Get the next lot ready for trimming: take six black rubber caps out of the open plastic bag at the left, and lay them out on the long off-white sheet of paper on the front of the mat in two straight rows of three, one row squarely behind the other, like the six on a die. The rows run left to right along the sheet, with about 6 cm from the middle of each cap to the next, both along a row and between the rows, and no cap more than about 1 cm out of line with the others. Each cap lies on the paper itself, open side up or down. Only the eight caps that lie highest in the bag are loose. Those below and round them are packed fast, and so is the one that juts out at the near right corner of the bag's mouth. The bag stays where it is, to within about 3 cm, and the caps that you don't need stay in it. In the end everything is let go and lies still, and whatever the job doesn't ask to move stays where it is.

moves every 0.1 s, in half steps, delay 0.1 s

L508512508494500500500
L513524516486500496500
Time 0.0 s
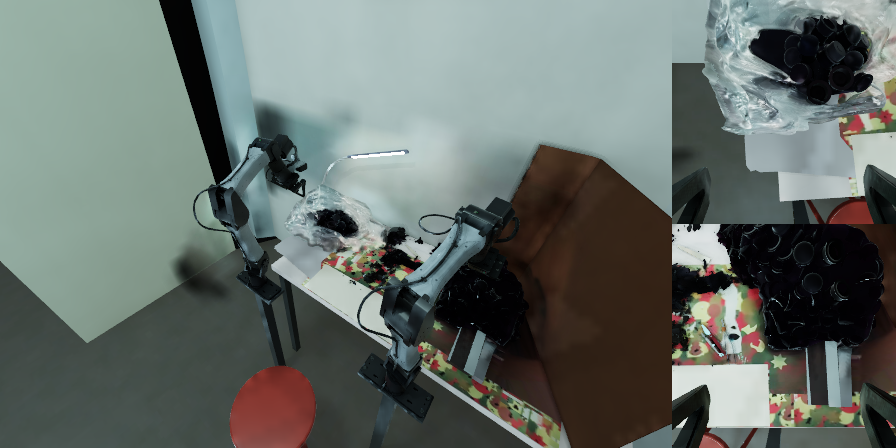C537 R593641387529587540579502438098 L455644495531589534576499435098

L531550535472498495500
L547570548459498489500
L561588565448496484486
L571594573441494480486
L570584566447494477479
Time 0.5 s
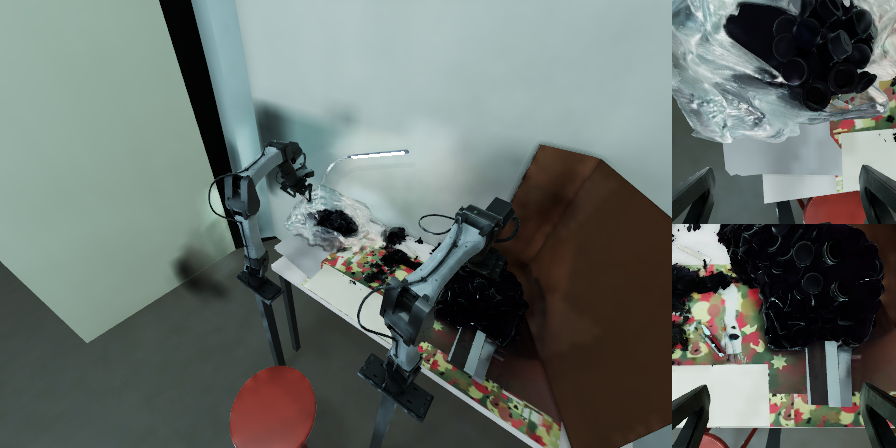C537 R593641387529587540579502438098 L462659503531594511576482438089

L565572556450494479486
L552552531462496482478
L544536519470496483485
L531526498477496488484
L526520496485496489491
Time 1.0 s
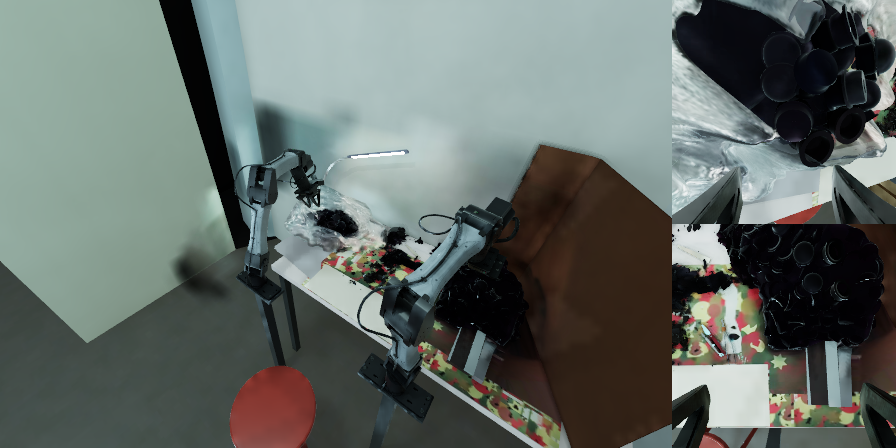C537 R593641387529587540579502438098 L473675514538592487576461447056

L521514491491496492495
L517516490492498494500
L512516488493498497500
L512510488493498497500
L510506487493500497500
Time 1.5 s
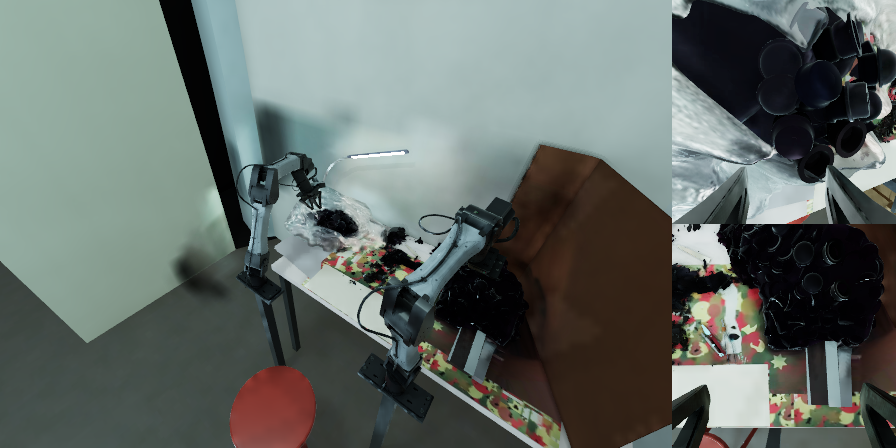C537 R593641387529587540579502438098 L475679515541590486576458450050

L507502488493500497500
L505500487493500497500
L505500487492500499500
L504500484492500499500
L504500484492500499500
L504500486492500499500
L504500486492500499500
L504500484492500499500
L504500484492500499500
L504500484492500499500
L504500486492500499500
L504500486492500499500
L504500486492500499500
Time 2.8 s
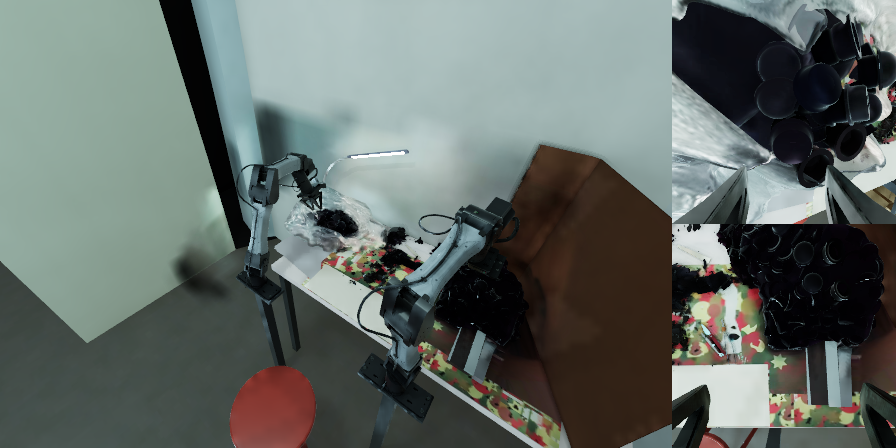C537 R593641387529587540579502438098 L475679515542590486575457450050

L502500486492500499500
L502502486494500500500
L501502487494500500500
L501502487494500500500
L502498490494500500500
L503498488494500500500
L503498488494500500500
L502498490494500500500
L502498490
L502498490
L502498490494500500500
L505508487
L510516487
L515528485
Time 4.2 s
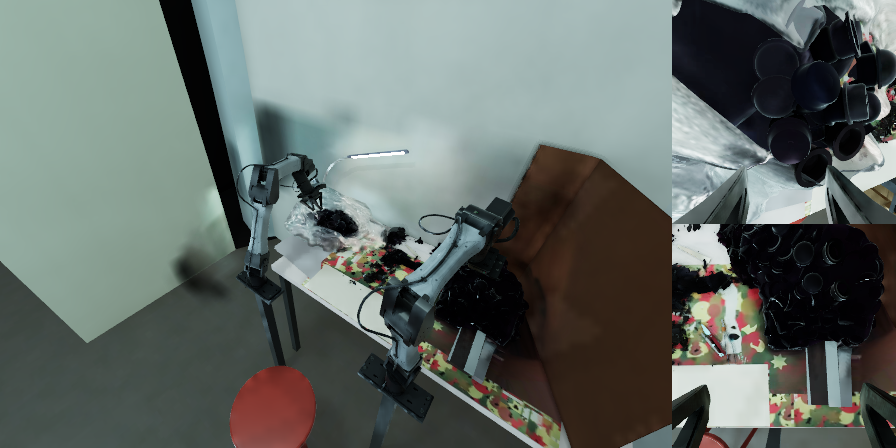C537 R593641387529587540579502438098 L476680514541590485575457450050

L519534486
L519532491
L518526494
L516520498
L514516497
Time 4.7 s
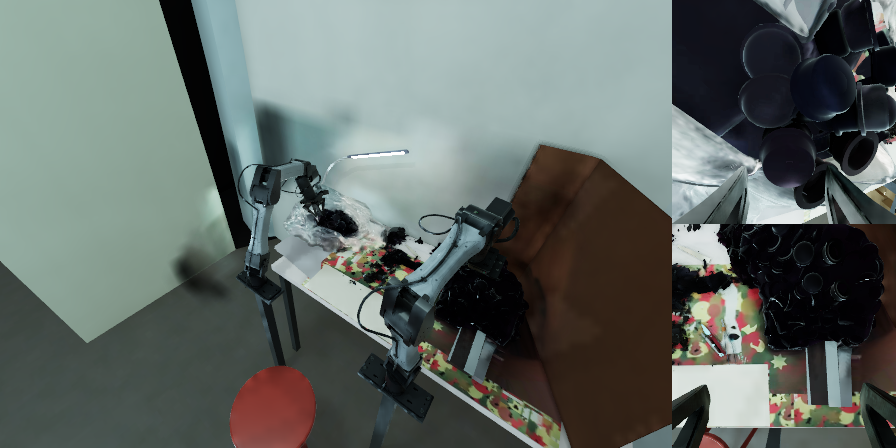C537 R593641387529587540579502438098 L479687512541590483576456451050

L512510498
L508506497
L505502498
L504502495
L502500494
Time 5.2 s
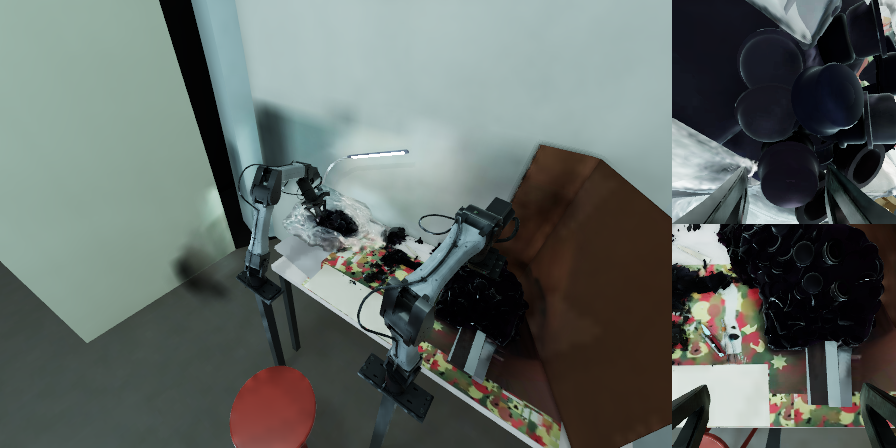C537 R593641387529587540579502438098 L480688512541590484576456451050

L502500494
L502500494
L502500494
L502500494
L500500494
L500500494
L500498494
L502498496
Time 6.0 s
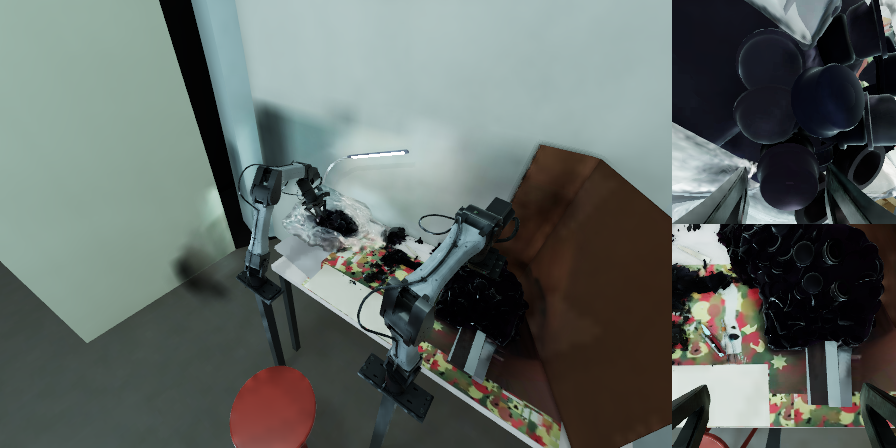C537 R593641387529587540579502438098 L480689512542589483575456451050

L500498496
L500498496
L502498496
L500498496
L500498496
L500498496
L500498496
L500498496
L500496496
L501496498
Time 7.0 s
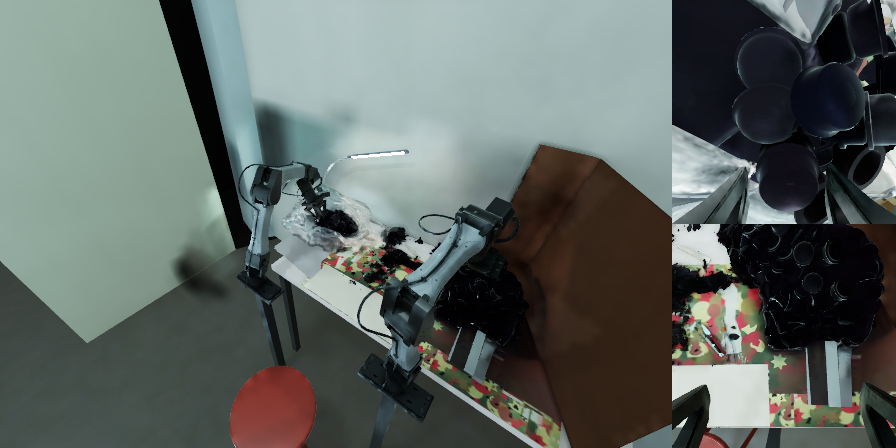C537 R593641387529587540579502438098 L480689512542589483575456451050

L501496498
L501496498
L500496500
L498496499
L500498500
L500500500
L500500500500500500495
L500500500500500500495
L500500500500500500493
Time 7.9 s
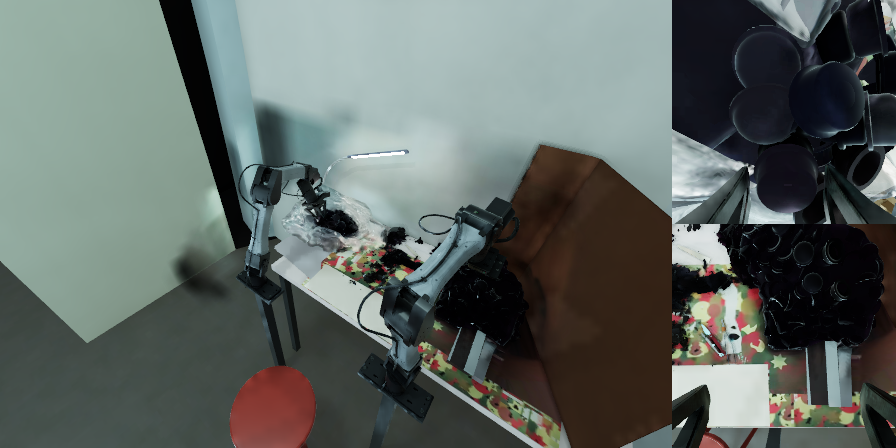C537 R593641387529587540579502438098 L480689512542589483575456451047

L499498502500500500493
L499498502500500500493
L499498502500500500493
L499498502500500500493
L499498502500500500493
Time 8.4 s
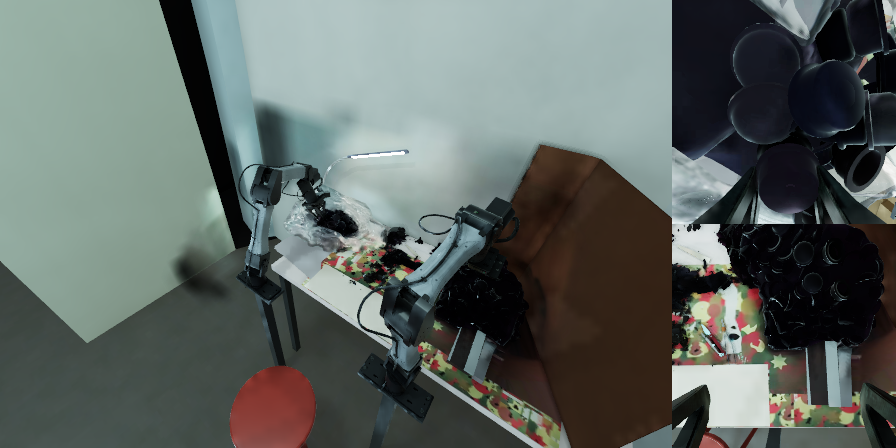C537 R593641387529587540579502438098 L480689511542589482575455451037

L499498502500500500493
L498500504502500501493
L498500504502500501495
L498500504502500501495
L498482504502500501506
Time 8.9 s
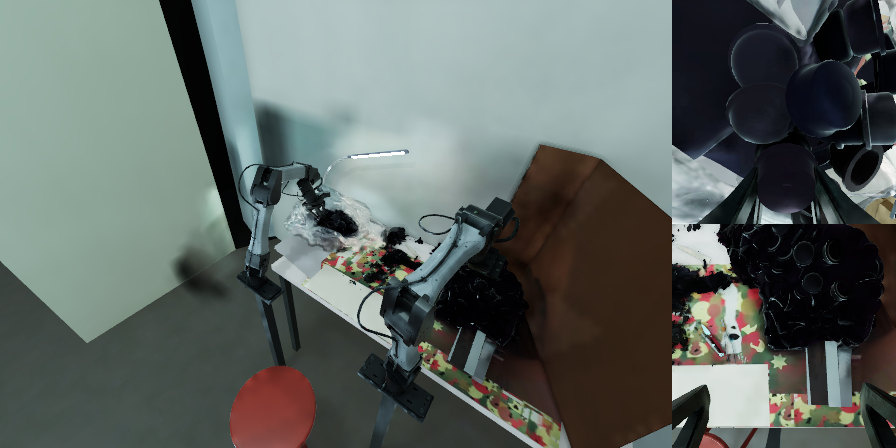C537 R593641387529587540579502438098 L480689511542589482575455451034

L498464504
L502434494
L506412485
L519414441501502507500
L528420397502502512500
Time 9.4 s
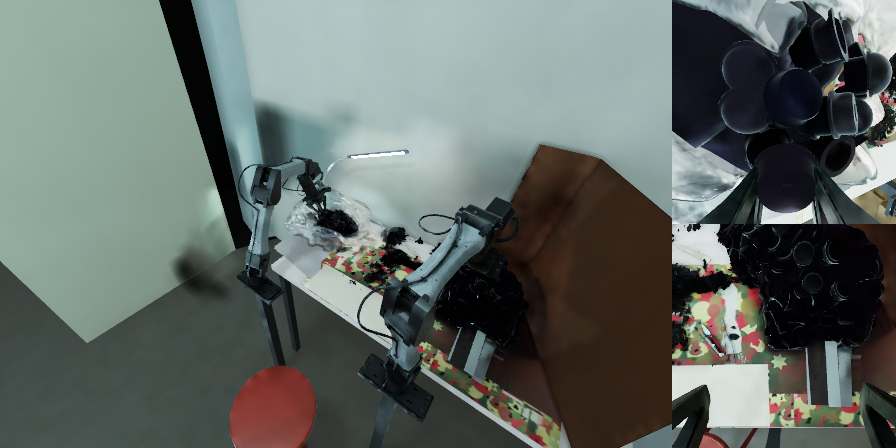C537 R593641387529587540579502438098 L483680511542589484574456450034

L538442360506504518500
L539462345509502519500
L538490349512500523500
L542504366514496523500
L547522379519494521500
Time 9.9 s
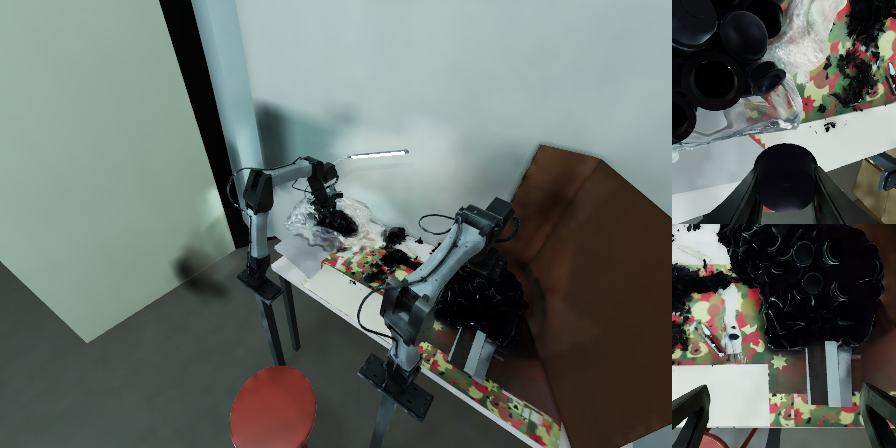C537 R593641387529587540579502438098 L492672480531593482572464441034

L548532386520492519500
L546552391523490518500
L548564401523490516500
L550578408524490515500
L553590412522490514500
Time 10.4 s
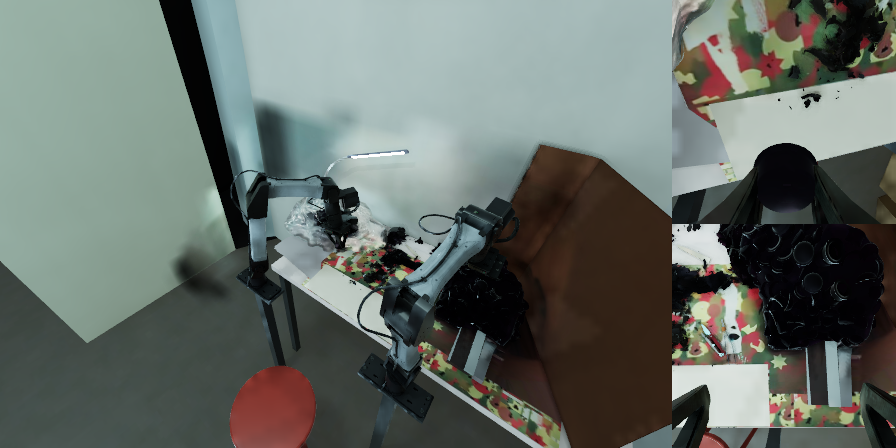C537 R593641387529587540579502438098 L503682447515598489571481432034

L552600418522490514500
L551600422521490513500
L545590441520490509500
L538582455517490507500
L533568479514490502500
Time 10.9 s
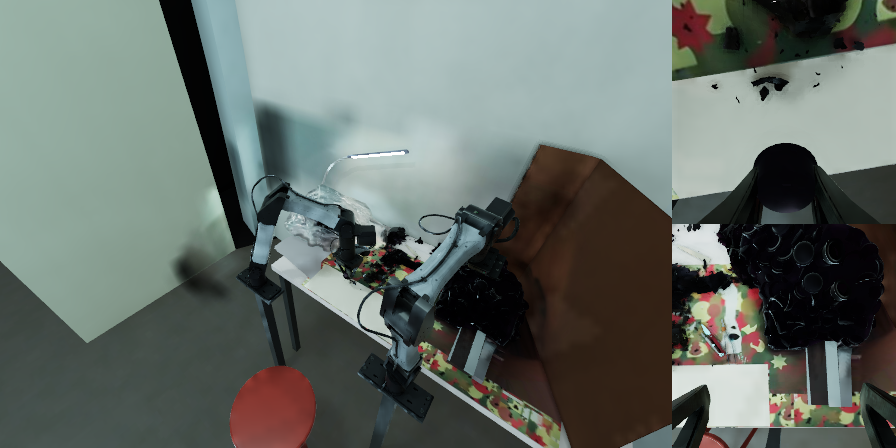C537 R593641387529587540579502438098 L510700428505600496571494429034

L527560492513492499500
L520550504510494496500
L513548510510494498500
L505544513509496499500
L505540513508496501500
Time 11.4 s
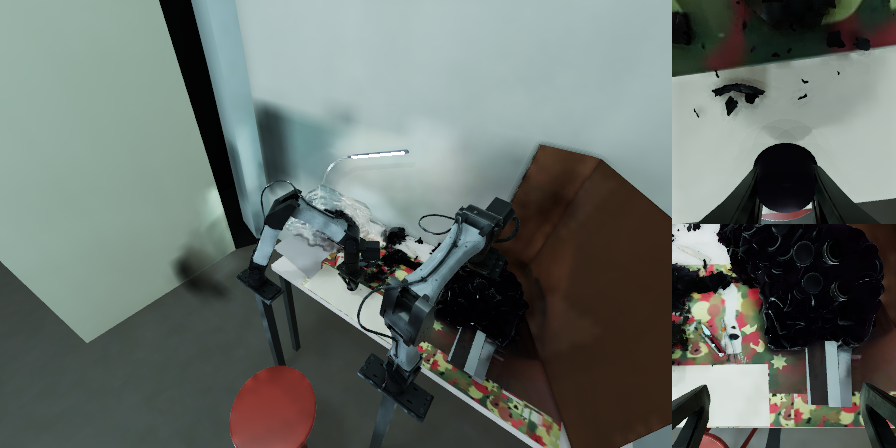C537 R593641387529587540579502438098 L513711425505600499573496431034

L503534512508498501500
L502530512508498501500
L499526513508498501500
L497524512508498501500
L497520512508498501500
